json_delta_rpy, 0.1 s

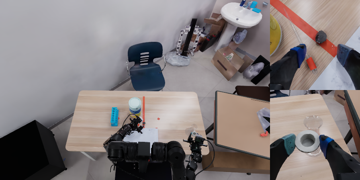R 190 -378 184, 92 -20 -33, -21 -98 0, 37. L 319 21 38, 47 -58 -66, -77 -63 0, 48. Camera -186 32 1369, 54 3 -84, 3 -100 -2

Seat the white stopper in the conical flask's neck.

{"right": {"position": {"x": 0.9, "y": -0.4, "z": 0.9}, "grip": 0.32}}
